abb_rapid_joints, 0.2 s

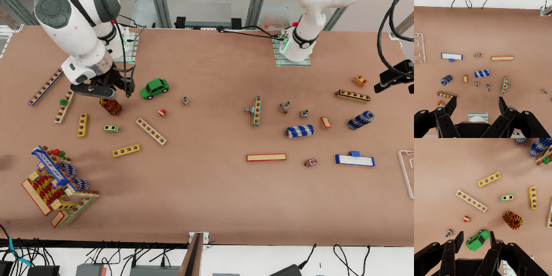R joints 22 -5 4 -123 1 113 33, 445 -299 299, -7 -3 -100, -13 -99 4, 57. L joints 3 7 -5 -78 -1 79 -3, 556 498 503, -7 -2 -100, 0 -100 2, 88. Camera 839 24 935, -32 0 -95, -1 100 0
T_ROB_R: MoveAbsJ [22.5,-5.2,4.3,-122.7,0.6,113.1,33.5], vmax, fine, tool0;
T_ROB_R: g_MoveTo 57.3;
T_ROB_L: MoveAbsJ [2.9,6.5,-4.5,-78.4,-0.9,79.4,-3.4], vmax, fine, tool0;
T_ROB_L: g_MoveTo 87.7;

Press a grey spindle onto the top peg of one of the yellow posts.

T_ROB_R: MoveAbsJ [23.7,-6.3,6.1,-127.5,1.8,118.4,40.7], vmax, fine, tool0;
T_ROB_R: g_MoveTo 57.2;
